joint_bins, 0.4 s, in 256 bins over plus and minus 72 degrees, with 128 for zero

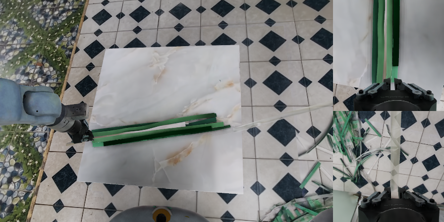R joints -128 -45 34 43 29 24 -45, 519 -736 157, 6 -35 -93, 99 17 0, 16. L joints 116 68 -43 -109 -83 21 15, 386 222 59, 1 -1 -100, -99 -17 0, 10. Camera 153 -202 869, 38 18 -91, 7 -98 -16

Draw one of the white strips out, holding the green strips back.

161 133 121 170 116 105 125 32 124 113 145 131 147 118 134 61
